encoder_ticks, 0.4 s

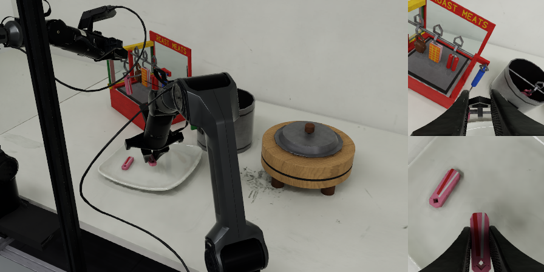R joints 50 115 -78 5 31 -3, 288 83 59, 23 39 -89, 78 -62 -7, 17. L joints -10 70 -54 -12 18 -8, 380 230 279, 86 -18 -48, -2 -95 32, 21. Camera -546 -541 711, 76 42 -50, 49 -87 0
2620,3357,1162,2107,2398,2013,17,1940,2840,1430,1911,2248,1954,21

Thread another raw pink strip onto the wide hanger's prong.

2554,3344,1101,2295,2448,2012,0,1940,2840,1430,1911,2248,1954,0
